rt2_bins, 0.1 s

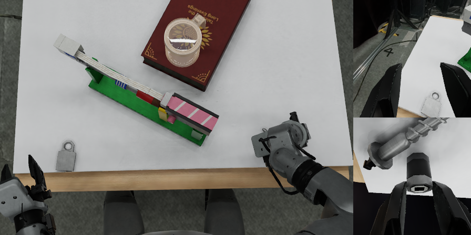R 241 -300 41, 12 -46 -88, 97 24 1, 27. L 186 279 208, 88 32 -35, 34 -94 -1, 42. Camera 125 -11 952, 18 -1 -98, -4 -100 0

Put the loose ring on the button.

0 128 128 128 128 128 128 129 128 128 128 128 128 128 125
